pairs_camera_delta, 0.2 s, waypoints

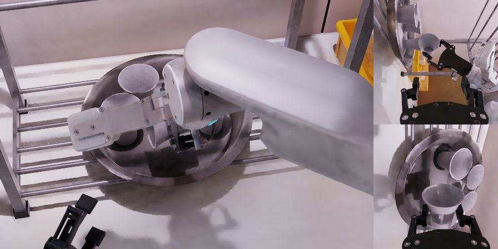R -19 -5 796, -18 12 98, -25 -97 8, 47. L -114 116 678, 41 -71 57, 0 -62 -78, 69. Camera 782, 0 -63 -78

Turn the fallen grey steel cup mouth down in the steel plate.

R: position x=+0 y=-8 z=-30 rotation rx=+5.3 ry=+0.2 rz=-5.1 grip=-46 | L: position x=+0 y=+0 z=+0 rotation rx=+0.0 ry=+0.1 rz=+0.0
